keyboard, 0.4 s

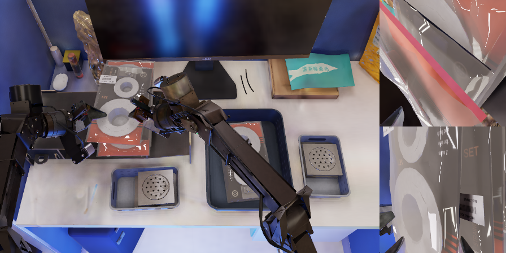R -131 778 483, -73 61 31, 63 78 -4, 47. L -238 785 492, 67 56 48, -65 76 2, 48. Camera 1005, 0 86 51, 100 0 0

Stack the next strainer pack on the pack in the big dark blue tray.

R> f1 x20 L> w1 x20
